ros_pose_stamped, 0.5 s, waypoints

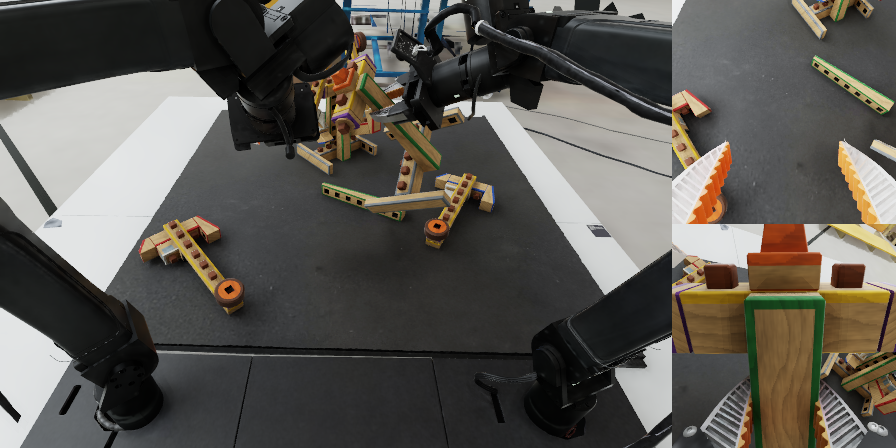R 335 -60 336, 47 74 -48, 86 -24 45, 31. L 270 97 317, 74 6 -67, 15 -99 8, 63. Camera -218 11 557, 77 0 -64, 1 -100 1
right_pose: {position: {x: 0.3346, y: -0.0600, z: 0.3358}, orientation: {x: -0.614, y: -0.604, z: -0.495, w: 0.117}}
right_gripper: {position: 0.0313}
left_pose: {position: {x: 0.2701, y: 0.0969, z: 0.3170}, orientation: {x: 0.911, y: 0.086, z: 0.404, w: 0.003}}
left_gripper: {position: 0.0631}

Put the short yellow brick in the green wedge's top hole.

right_pose: {position: {x: 0.2975, y: -0.1108, z: 0.2892}, orientation: {x: -0.678, y: -0.661, z: -0.321, w: 0.002}}
right_gripper: {position: 0.0194}
left_pose: {position: {x: 0.2622, y: 0.0834, z: 0.3019}, orientation: {x: 0.929, y: 0.044, z: 0.367, w: 0.011}}
left_gripper: {position: 0.0633}
